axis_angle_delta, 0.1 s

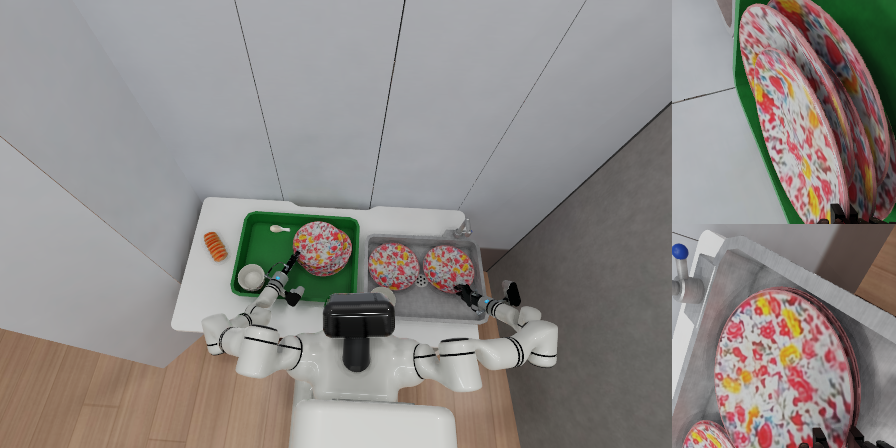R 321 -414 54, 54 38 -75, -63 -41 -66, 22. L 433 236 69, 88 -31 -36, -23 38 -89, 2. Camera -120 48 1435, 46 3 -89, 6 -100 0

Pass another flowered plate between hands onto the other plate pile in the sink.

right position: 0.1 -0.5 1.2; rotation: -0.59 0.42 0.69 6.3; gripper: 2.2
left position: -0.2 0.0 2.1; rotation: 0.91 0.41 0.03 0.2; gripper: 0.0
